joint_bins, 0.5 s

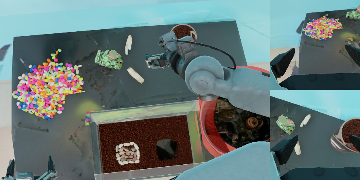R joints -46 48 -18 111 82 -33 57, 478 -137 138, 58 6 -82, 9 -100 -1, 100. L joints 120 -50 -43 -113 -32 -1 8, 308 338 141, 80 -21 -57, -26 -96 -2, 100. Camera 109 97 1338, 22 -9 -97, -37 -93 0

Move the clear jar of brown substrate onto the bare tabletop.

128 93 123 135 138 142 110 255 128 128 128 128 128 128 128 255
